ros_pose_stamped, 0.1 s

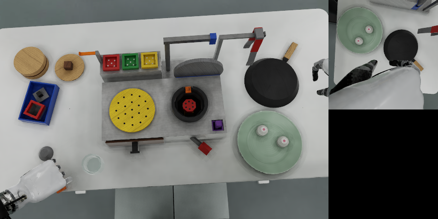R 393 -345 215, 6 18 -98, 98 15 9, 22, tips -1 126 192, 0 169 211, -15 120 159, -37 126 154, -58 132 150. L 212 310 11, -1 -1 -100, 56 -83 0, 25, tips 6 106 200, 7 166 213, 18 115 159, 40 119 155, 62 123 151. Camera 150 -4 866, 30 1 -95, -5 -100 -3
right_pose: {position: {x: 0.3930, y: -0.3455, z: 0.2151}, orientation: {x: -0.644, y: -0.759, z: -0.090, w: 0.038}}
right_gripper: {position: 0.0223}
right_thumb: {thumb_x: -0.0007, thumb_y: 0.1259, thumb_z: 0.1924}
right_index: {index_x: -0.0002, index_y: 0.1692, index_z: 0.2110}
right_middle: {middle_x: -0.0154, middle_y: 0.1204, middle_z: 0.1593}
right_ring: {ring_x: -0.0370, ring_y: 0.1261, ring_z: 0.1543}
right_little: {little_x: -0.0585, little_y: 0.1322, little_z: 0.1504}
left_pose: {position: {x: 0.2122, y: 0.3102, z: 0.0108}, orientation: {x: 0.957, y: 0.291, z: -0.009, w: 0.005}}
left_gripper: {position: 0.0254}
left_thumb: {thumb_x: 0.0057, thumb_y: 0.1056, thumb_z: 0.1998}
left_index: {index_x: 0.0071, index_y: 0.1657, index_z: 0.2128}
left_middle: {middle_x: 0.0183, middle_y: 0.1147, middle_z: 0.1592}
left_ring: {ring_x: 0.0405, ring_y: 0.1193, ring_z: 0.1552}
left_little: {little_x: 0.0623, little_y: 0.1231, little_z: 0.1510}

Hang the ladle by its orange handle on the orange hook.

right_pose: {position: {x: 0.3929, y: -0.3455, z: 0.2150}, orientation: {x: -0.644, y: -0.759, z: -0.090, w: 0.038}}
right_gripper: {position: 0.0259}
right_thumb: {thumb_x: -0.0007, thumb_y: 0.1265, thumb_z: 0.1921}
right_index: {index_x: -0.0003, index_y: 0.1685, index_z: 0.2109}
right_little: {little_x: -0.0584, little_y: 0.1322, little_z: 0.1503}
left_pose: {position: {x: 0.2119, y: 0.3109, z: 0.0119}, orientation: {x: 0.957, y: 0.291, z: -0.009, w: 0.005}}
left_gripper: {position: 0.0000}
